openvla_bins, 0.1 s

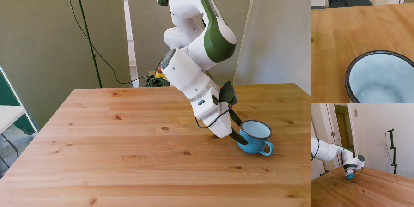R 281 94 585, 72 65 23, -24 55 -80, 84. Camera 480, -5 -83 -56

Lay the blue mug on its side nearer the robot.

128 128 128 129 128 128 255
